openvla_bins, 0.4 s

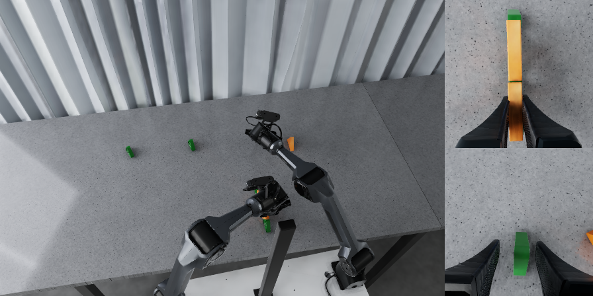R 172 -48 1509, 17 0 99, 96 24 -17, 41. L 148 218 1274, -4 38 92, 98 -15 11, 13. Camera 1206, 0 -60 -80

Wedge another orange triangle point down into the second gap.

130 127 128 127 129 128 103 128 128 128 128 128 128 25
